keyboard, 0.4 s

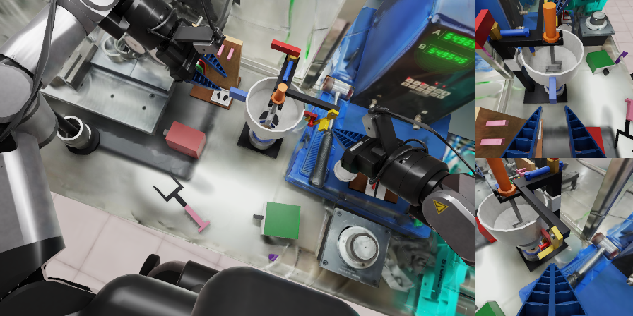R 260 652 234, -45 62 64, 82 0 57, 0. L -4 630 344, 72 64 -27, -34 0 -94, 32. Camera 882, 6 96 26, 100 -6 0

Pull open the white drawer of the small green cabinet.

R> d5 r9 s5 z26 L> a7 r6 w3 x1
